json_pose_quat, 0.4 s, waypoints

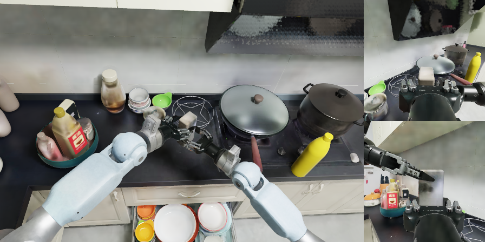R 605 -102 295, 72 70 -2, 70 -72 0, 64. L 594 -110 356, 65 -66 -37, -71 -71 0, 68. Camera 1 2 1070, 64 -10 -76, -6 -100 7
{"right": {"position": [0.605, -0.102, 0.295], "rotation": [0.264, -0.661, -0.268, -0.649], "gripper": 0.064}, "left": {"position": [0.594, -0.110, 0.356], "rotation": [0.216, 0.766, -0.316, 0.517], "gripper": 0.068}}

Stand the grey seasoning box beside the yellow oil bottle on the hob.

{"right": {"position": [0.603, -0.101, 0.297], "rotation": [0.267, -0.657, -0.271, -0.650], "gripper": 0.022}, "left": {"position": [0.566, -0.075, 0.366], "rotation": [0.212, 0.769, -0.309, 0.517]}}
